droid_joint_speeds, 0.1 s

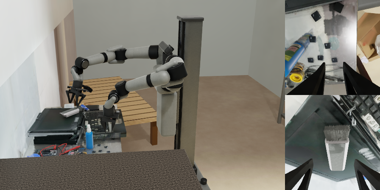R joints -81 20 -62 -68 -102 -69 6, 581 -38 141, 25 22 -94, -64 77 1, 67. L joints -90 78 -90 -117 4 18 -67, 394 273 96, 3 0 -100, -98 18 -3, 30. Torso joints 309. Base. Camera 456 1825 855, -14 -93 -34, -99 15 0

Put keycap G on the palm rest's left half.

[-0.23, 0.43, -0.20, -0.22, 1.17, -0.10, -0.91, 0.24, 0.30, -0.28, 0.00, 0.22, 0.09, 0.31, 0.30, 0.67, 0.000, 0.000, 0.000, 0.00]
